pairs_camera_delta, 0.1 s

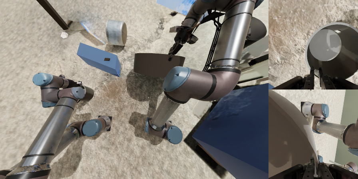R 229 -202 502, -44 86 27, -5 28 -96, 6. L -511 -33 720, -3 7 100, -95 32 -5, 12. Camera 837, -4 -26 -97

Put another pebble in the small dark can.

R: position x=+0 y=-1 z=+4 rotation rx=+0.0 ry=+0.0 rz=+0.2 grip=-6 | L: position x=-42 y=+35 z=-12 rotation rx=-0.3 ry=-2.1 rz=-7.7 grip=-12
